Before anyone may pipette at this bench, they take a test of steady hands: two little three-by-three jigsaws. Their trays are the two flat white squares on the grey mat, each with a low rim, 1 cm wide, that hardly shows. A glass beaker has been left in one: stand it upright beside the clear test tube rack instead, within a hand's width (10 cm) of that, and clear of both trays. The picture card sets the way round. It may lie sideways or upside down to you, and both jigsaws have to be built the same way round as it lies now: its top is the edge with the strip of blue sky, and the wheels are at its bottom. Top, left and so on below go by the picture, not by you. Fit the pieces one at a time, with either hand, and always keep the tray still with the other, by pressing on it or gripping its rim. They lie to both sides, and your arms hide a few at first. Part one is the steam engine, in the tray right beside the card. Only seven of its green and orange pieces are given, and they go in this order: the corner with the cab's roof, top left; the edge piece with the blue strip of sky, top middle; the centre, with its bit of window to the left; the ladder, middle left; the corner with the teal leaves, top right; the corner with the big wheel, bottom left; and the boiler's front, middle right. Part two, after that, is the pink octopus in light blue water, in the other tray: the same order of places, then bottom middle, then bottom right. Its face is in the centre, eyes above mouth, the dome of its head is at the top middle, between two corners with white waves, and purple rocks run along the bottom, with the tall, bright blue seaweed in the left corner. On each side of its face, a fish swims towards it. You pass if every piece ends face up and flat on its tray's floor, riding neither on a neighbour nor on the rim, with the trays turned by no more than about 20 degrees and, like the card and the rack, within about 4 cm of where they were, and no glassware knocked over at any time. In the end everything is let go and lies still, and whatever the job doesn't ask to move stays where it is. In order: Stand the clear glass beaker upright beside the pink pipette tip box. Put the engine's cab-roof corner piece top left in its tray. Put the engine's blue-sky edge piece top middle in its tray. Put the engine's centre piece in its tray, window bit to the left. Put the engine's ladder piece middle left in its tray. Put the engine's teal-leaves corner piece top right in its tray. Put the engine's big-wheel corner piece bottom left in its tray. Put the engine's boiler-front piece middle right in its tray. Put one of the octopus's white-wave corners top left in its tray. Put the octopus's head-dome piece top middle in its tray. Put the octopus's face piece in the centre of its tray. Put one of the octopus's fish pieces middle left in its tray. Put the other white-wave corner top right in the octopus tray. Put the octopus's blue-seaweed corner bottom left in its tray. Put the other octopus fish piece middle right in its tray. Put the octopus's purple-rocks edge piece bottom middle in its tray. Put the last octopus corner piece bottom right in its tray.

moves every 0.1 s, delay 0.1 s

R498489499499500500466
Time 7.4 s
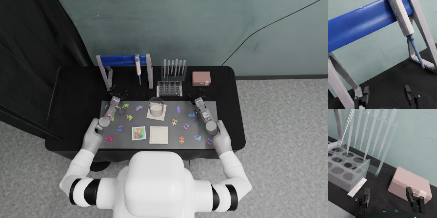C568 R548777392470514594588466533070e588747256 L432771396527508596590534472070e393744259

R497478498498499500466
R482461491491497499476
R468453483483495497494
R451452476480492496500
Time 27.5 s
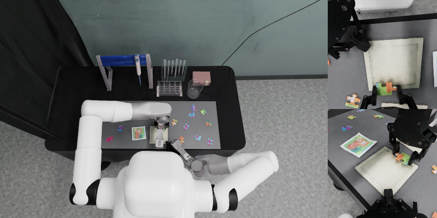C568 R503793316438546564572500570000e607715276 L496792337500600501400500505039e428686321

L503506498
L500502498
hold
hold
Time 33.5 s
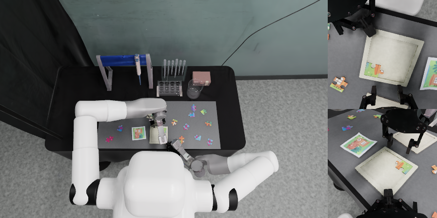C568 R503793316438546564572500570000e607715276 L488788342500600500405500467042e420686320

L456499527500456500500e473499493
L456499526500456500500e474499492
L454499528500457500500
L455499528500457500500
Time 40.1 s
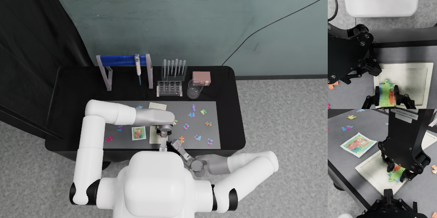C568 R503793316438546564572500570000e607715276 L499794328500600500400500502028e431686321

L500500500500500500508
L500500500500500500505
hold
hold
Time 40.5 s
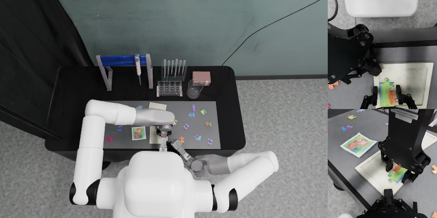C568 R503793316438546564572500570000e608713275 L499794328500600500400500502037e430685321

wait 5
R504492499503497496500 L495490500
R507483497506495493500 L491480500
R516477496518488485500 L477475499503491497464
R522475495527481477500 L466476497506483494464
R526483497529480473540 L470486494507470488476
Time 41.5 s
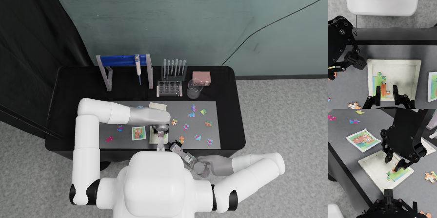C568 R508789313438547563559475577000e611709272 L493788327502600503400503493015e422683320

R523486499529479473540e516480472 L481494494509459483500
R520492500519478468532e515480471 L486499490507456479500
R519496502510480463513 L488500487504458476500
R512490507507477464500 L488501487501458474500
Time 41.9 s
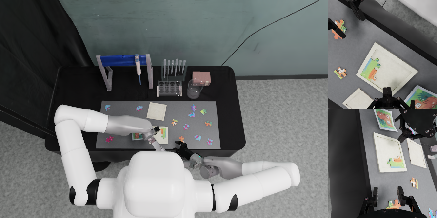C568 R518788310443559557508435576039e617699263 L486785327522595523424531443000e399688313

R509490508506474465500 L488501486499459472500
R508490511504470467500 L489502485496460469500
R506491511502469468500e490493528 L489504484494461468500
R503489515501466470500e484492537 L489504484492464466500
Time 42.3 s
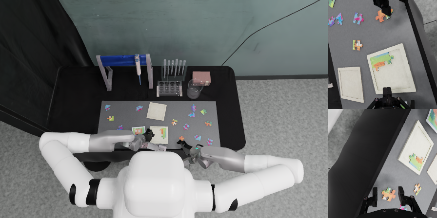C568 R525788310461584537446447566040e616693268 L483784325542581541486551415000e379709291

R500491513498464473500 L491504482491466464500
R501493520496462475500 L489506484489468463500e483508441
R501496520494461476500 L491508483488471462500e489504453
R500502523492471481500 L490513485488477468500
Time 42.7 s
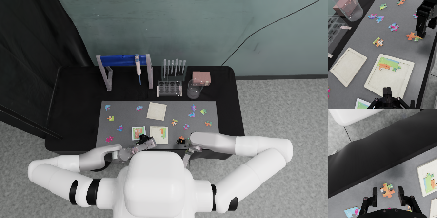C568 R527787312484598513406481528040e607689285 L481783320559559556550528418000e370717267

R498508522489481484500 L493516484489483473500
R497511517494491491500 L495516490495491486500
R495511512500497498500 L496518493498498497500
R498507502 L500509497
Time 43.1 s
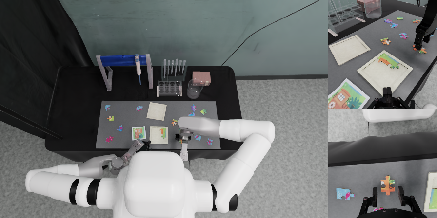C568 R528791319501600500400501507040e594686300 L479788315563547562570500428000e369719259

R499502500 L500503499
R498499500
R498499501
R498499501
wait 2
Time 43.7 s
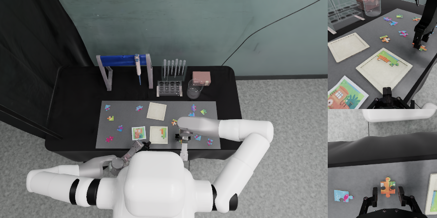C568 R528792319501600499400501506040e593687300 L479790315563547561569500428000e369719259

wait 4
R500506500 L501504502
R501512500500501500500 L502508504
R502511499 L501509505
R502508499 L501507505
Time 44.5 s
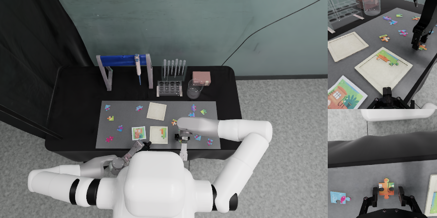C568 R527794320500600500400500506040e592688301 L479792315564547561569500428000e370721259

R501505500 L501505504
R502504500 L500504503
R502502500 L499503503
L499503502
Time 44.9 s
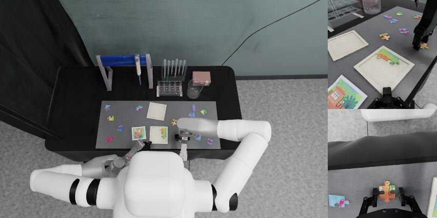C568 R527796320500600500400500507040e592689301 L480793316564547561569500428000e371722260

L499503501
L498503501
L498502501
L498502501
L498502501
L498502501
L498502501
L498502501
L498502500
L499502500
L499502500
L499502500
L499502500
L499502500
L499502500
L499502500
L499501500
L500500500
R501501499500500500481
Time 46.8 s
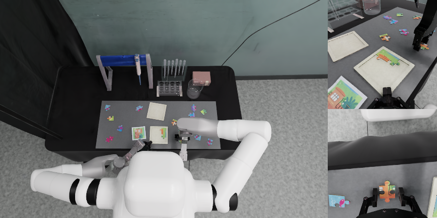C568 R527796320500600500400500507040e592689301 L480794316564546561569500428000e371722260

R501501499500500500481
R501500499500500500487
R501499500500500500495
R501500500500500500495
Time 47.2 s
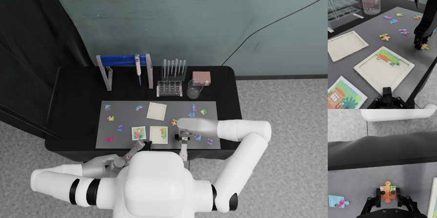C568 R527796320500600500400500507027e592689301 L480794316564547561569500428000e371722260

R500500500500500500495
R500499500500500500505
hold
R496492501500496500500
R491485502500491500500
R478486505501474501500
R468490508501458501500
R465494509501454500500
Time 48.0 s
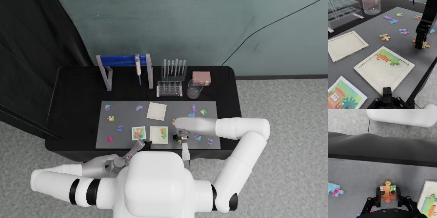C568 R523793320501600499402500479027e588687303 L480794316564547561569500428000e371722260

R465496510501454501500
R465498509500454501500
R466498508500454500500
R465499505500454500500
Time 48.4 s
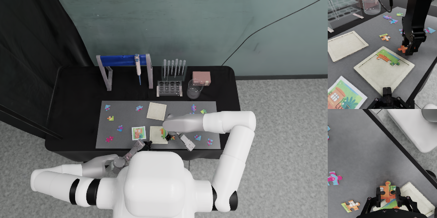C568 R511792324501600500438501421027e576686310 L480794316564547561569500428000e371722260

R464499504499454501500
R465499503499462501500e456479509
R466499505499467499500e447466508
R478501508501481498500e458476505
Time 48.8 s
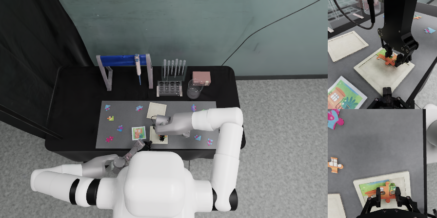C568 R497792326499600499489499401028e565686314 L480794316564547561569500428000e371722260

R489506508502495499500
R495505503
R496502500
R497500499
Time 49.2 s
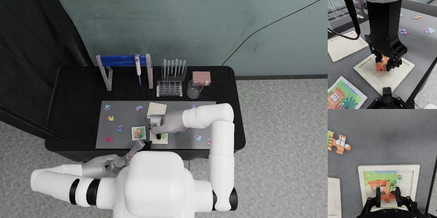C568 R493794328500600500499500400028e555682315 L480794316564547561569500428000e371722260

R498500499
R498500499
R498500499
R498500499
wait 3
R499501499
R499503498
R499502498
hold
hold
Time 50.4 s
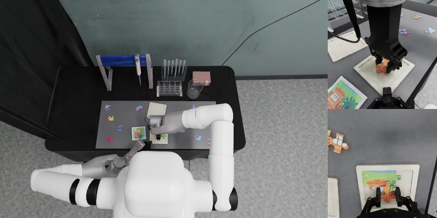C568 R493795328500600500499500400028e554682315 L480794316564547561569500428000e371722260

hold
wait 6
R501500500500501500514
R501500500500501500509
R500500500500500500505
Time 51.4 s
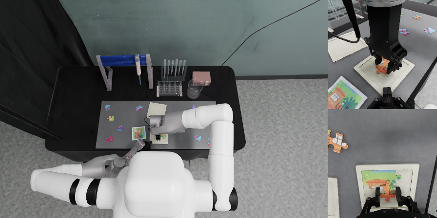C568 R493794328500600500499500400034e554682315 L480794316564547561569500428000e371722260

R501500501
hold
hold
hold
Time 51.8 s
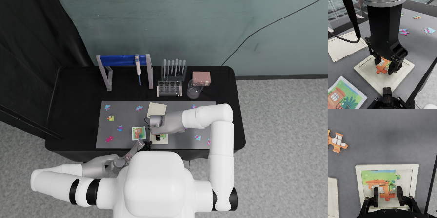C568 R493795328500600500499500400036e555682315 L480794316564547561569500428000e371722260

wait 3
R500499500
R500497500
R500497500500500500464
R499498500500500500464e494492499
R498499500500500500477e492491499
R499499502
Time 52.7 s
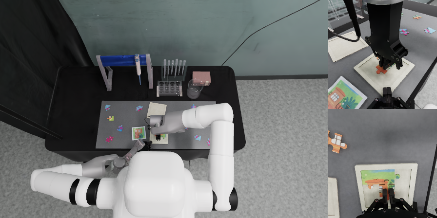C568 R492794327500600500498500400002e554681315 L480794316564547561569500428000e371722260

hold
hold
R499503500
R499506500
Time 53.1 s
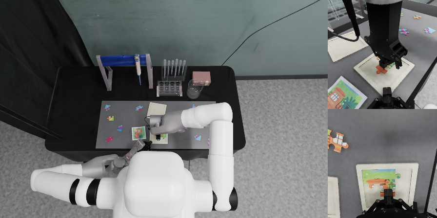C568 R492794328500600500499500400000e553680315 L480794316564547561569500428000e371722260

R499507499
R499506499
R499504499
R500503499
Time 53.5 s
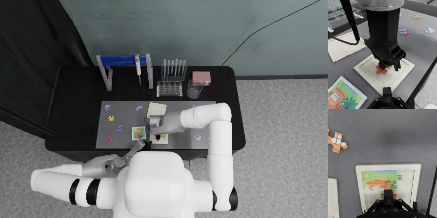C568 R492796328500600500499500400000e552681315 L480794316564547561569500428000e371722260

R500502499500498500500
R501501500500496500500
R501501500500502500500
R501500500500508499500
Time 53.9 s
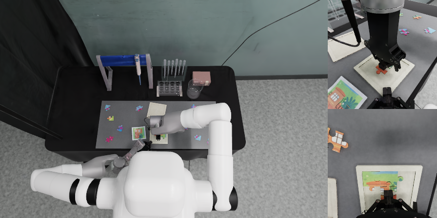C568 R492796328500600501500501400000e552681315 L480794317564547561569500428000e371722260

R500500499499504500500
R499500499499497501500
hold
hold
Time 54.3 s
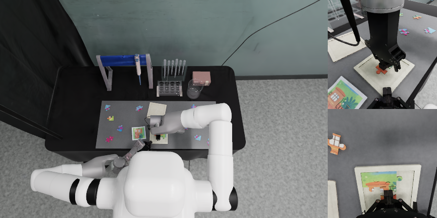C568 R492796328500600500498500400000e553682315 L480794317564547561569500428000e371722260

hold
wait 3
R502492502500505500500
R504483503500510500500
R509479511501527500500
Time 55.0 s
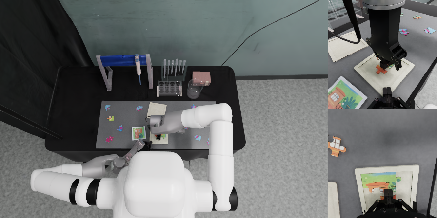C568 R493794328500600500493500400000e554681315 L480794317564547561569500428000e371722260

R515479516500541500500e522495497
R518488517499546501540e516489497
R521492523501549500540
R525497524501550499533
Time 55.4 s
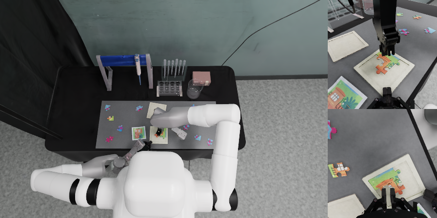C568 R498788332499600499443498418018e561679314 L480794317564547561569500428000e371722260

R525499522501549498513
R523500521501547498500
R522500520500545499500
R522500520500545500500e521511496
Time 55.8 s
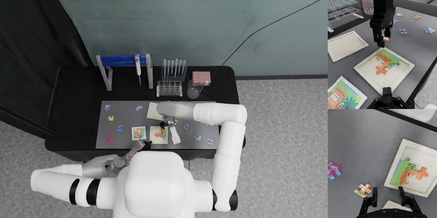C568 R507788339500600499403500475040e566677313 L480794317564547561569500428000e371722260

R521500519501546500500e522513496
R518506515500536501500
R517510515499526500500
R513513510499514500500
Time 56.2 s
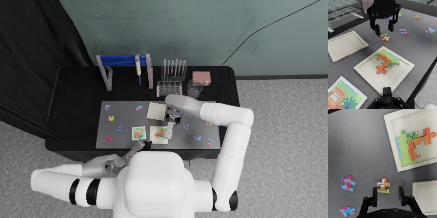C568 R515788346500600500405500531040e572681311 L480794317564547561569500428000e371722260

R507513506500504500500
R503509501
R502504500
hold
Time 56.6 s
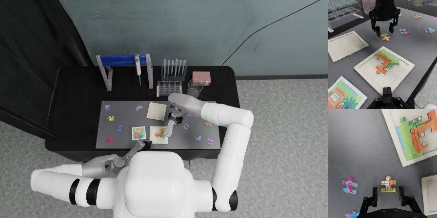C568 R518792349500600500408500538040e573684311 L480794317564547561569500428000e371722260

hold
R499507499500500500495
R498512499500500500495
R499512498
R501508499
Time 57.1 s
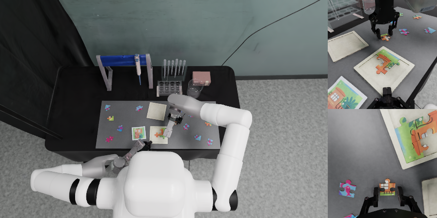C568 R517794348500600500408500538036e572685312 L480794317564547561569500428000e371722260

R501505500
R501504500
R500503500500501500486
R501502500500501500486
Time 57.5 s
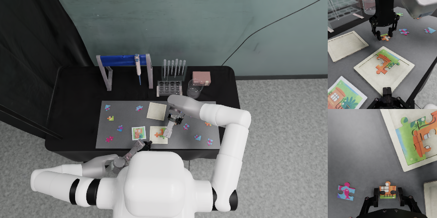C568 R517796348500600500408500538034e571686312 L480794317564547561569500428000e371722260

R501501500500500500490
R501500499499500500494
R501501499499500500494
R501501500500500500494
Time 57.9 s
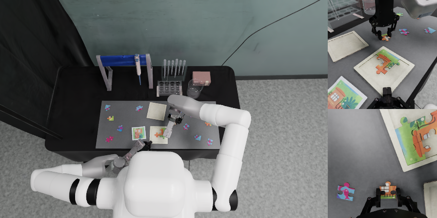C568 R517796348500600500408500538028e571686312 L480794317564547561569500428000e371722260

R501501500500500500504
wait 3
R495492496500498500500
R489484493500496500500
R466484482500485501500
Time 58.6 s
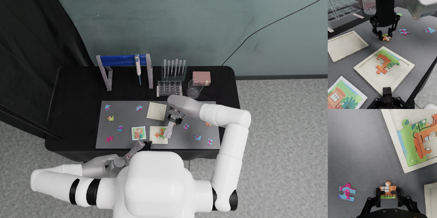C568 R517795347501600499407501537028e570686312 L480794317564547561569500428000e371722260

R447489474501476501500
R445495470500476501500
R453497475501481500500
R470503485501490500500
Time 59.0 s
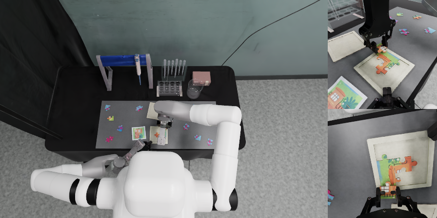C568 R499792338500600499401501510028e562684314 L480794317564547561569500428000e371722260

R482507490500496501500
R494505498
R497501500e500506500
Re501504500
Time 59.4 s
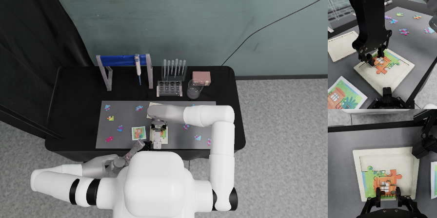C568 R493794335500600500400500504028e557686315 L480794317564547561569500428000e371722260

R498499501
R499498502
R499498501
R499498501
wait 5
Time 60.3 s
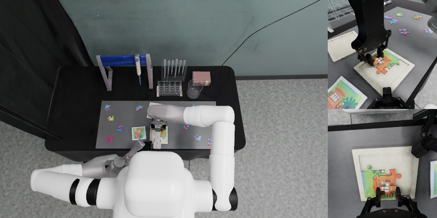C568 R493794335500600500400500504028e557686315 L480794317564547561569500428000e371722260

R500502499
R501503499500498500500
R501503499
R501502498
R501502499
R501502499
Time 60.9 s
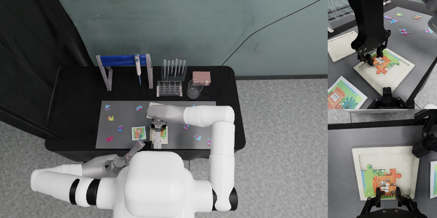C568 R493794335500600500400500502028e557686315 L480794317564547561569500428000e371722260

R501502499
hold
hold
hold
hold
hold
R500499500
R500498500
R500499500
R499500500
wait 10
R500500500500501500514
R500500500500501500508
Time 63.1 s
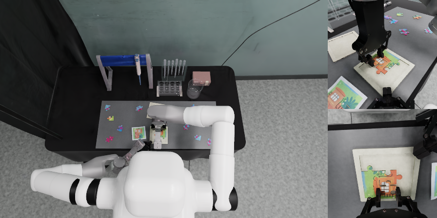C568 R493795335500600500400500502029e557687315 L480794317564547561569500428000e371722260

R500500500500500500505
hold
hold
hold
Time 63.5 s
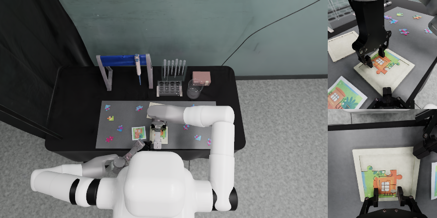C568 R493795335500600500400500503037e558686315 L480794317564547561569500428000e371722260

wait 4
R505491502500502500504
R510482504500504500500
R530480516501513500500
R548484524501520500500
R561491529500523499500
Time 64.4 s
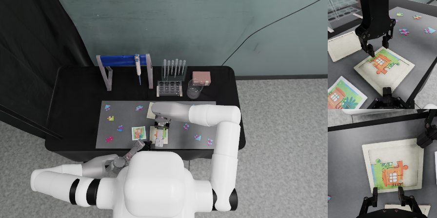C568 R500789338500600500401500515040e564683314 L480794317564547561569500428000e371722260

R562497528500523499500
R562500528501524500500
R562500528501525500500
R562499528500525500500
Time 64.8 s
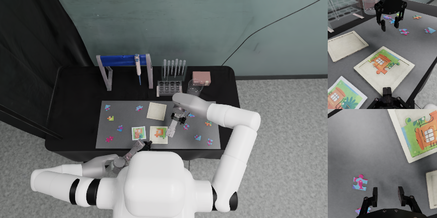C568 R524788348500600500411500546040e580682308 L480794317564547561569500428000e371722260

R562499529500524500500
R563499529500524499500
R562500528500524499500
R554505524500516499500
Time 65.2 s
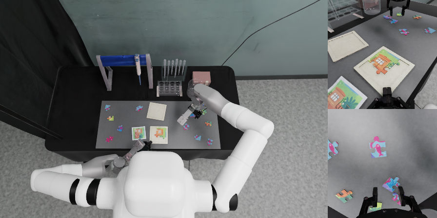C568 R549787358499600500431500573040e589683303 L480794317564547561569500428000e371722260

R548510520500509499500
R529514510500504500500
R516515504
R505510500
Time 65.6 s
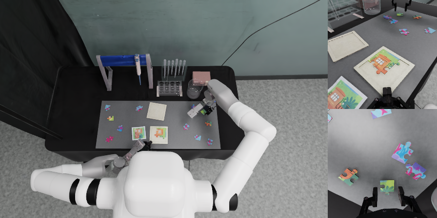C568 R564791365500600500441500580040e591686301 L480794317564547561569500428000e371722260

R502504500
hold
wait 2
R500505501500500500495
R499510502500500500495
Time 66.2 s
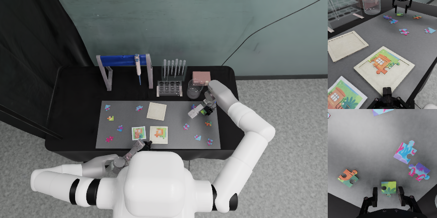C568 R564793365499600500441500581039e591687302 L480794317564547561569500428000e371722260

R499510500
R500508499
R501505500
R501503500
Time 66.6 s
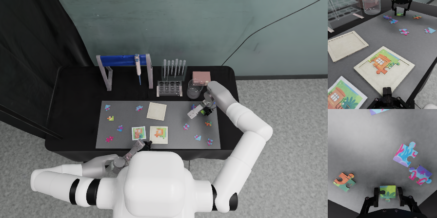C568 R564796365499600500441500581036e590689303 L480794317564547561569500428000e371722260

R500501500500500500486
R500501499500500500486
R500501499500500499491
R500500499500500499494
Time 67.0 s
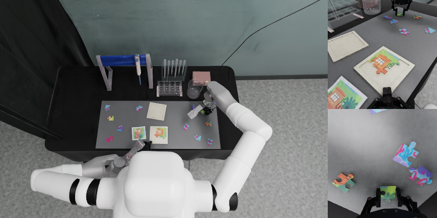C568 R564796365500600500441500581028e590689303 L480794317564547561569500428000e371722260

R500500499500500500494
R500500500500500500494
R500500500500500500504
hold
R496492496500497500500
R492484493500495500500
